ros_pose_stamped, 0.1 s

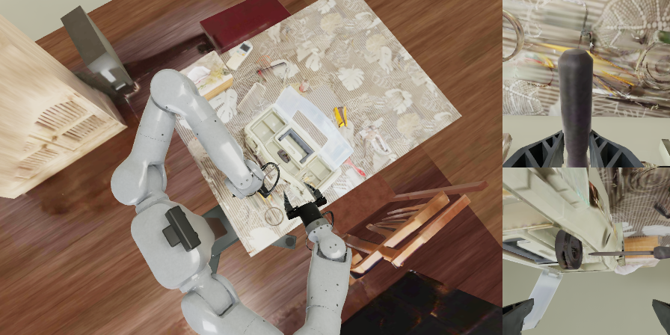R 403 -68 255, 15 87 -47, -99 16 0, 77. L 319 31 203, 22 -3 -98, -15 99 -7, 15. Camera 216 -70 1213, 10 16 -98, 84 -55 0
right_pose: {position: {x: 0.4031, y: -0.0680, z: 0.2547}, orientation: {x: -0.554, y: 0.655, z: 0.333, w: 0.392}}
right_gripper: {position: 0.0766}
left_pose: {position: {x: 0.3189, y: 0.0307, z: 0.2026}, orientation: {x: -0.078, y: 0.991, z: -0.025, w: 0.108}}
left_gripper: {position: 0.0146}

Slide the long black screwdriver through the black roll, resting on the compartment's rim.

right_gripper: {position: 0.0775}
left_pose: {position: {x: 0.3238, y: 0.0368, z: 0.2025}, orientation: {x: -0.080, y: 0.990, z: -0.017, w: 0.116}}
left_gripper: {position: 0.0000}
